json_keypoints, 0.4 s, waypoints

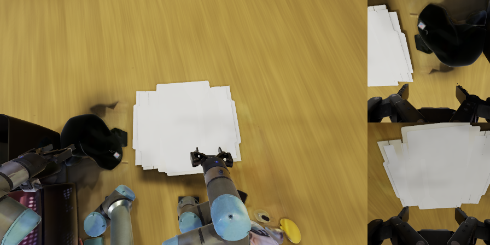R 376 -301 440, 49 0 -87, 0 100 0, 87. L 381 306 428, 49 -1 -87, 0 100 -1, 88. Camera 366 -198 1035, 20 0 -98, 1 -100 1
{"right": {"points": [316.8, -301.6, 544.5, 376.1, -354.7, 439.9, 375.8, -247.4, 440.2]}, "left": {"points": [322.6, 307.6, 532.9, 381.0, 360.3, 427.5, 381.2, 252.7, 428.8]}}

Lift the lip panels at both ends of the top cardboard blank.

{"right": {"points": [321.3, -314.1, 534.3, 380.6, -367.2, 429.7, 380.3, -259.9, 430.1]}, "left": {"points": [334.6, 300.2, 523.4, 393.0, 352.9, 418.0, 393.2, 245.3, 419.3]}}
